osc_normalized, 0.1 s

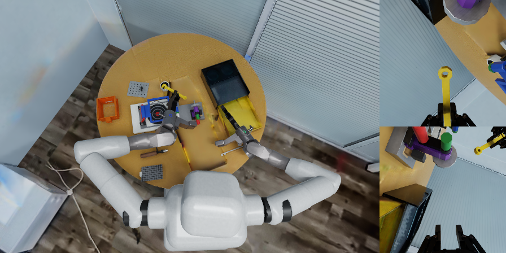R 486 -135 150, 87 47 -11, -7 36 93, 25. L 556 116 200, 94 -12 -32, -19 58 -79, 10. Camera 38 52 1227, 31 -1 -95, -2 -100 0

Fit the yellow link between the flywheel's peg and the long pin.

[0.000, 0.000, 0.000, 0.000, 0.000, 0.000, 0.30, 0.015, -0.030, -0.008, -0.070, -0.053, 0.067, 1.00]
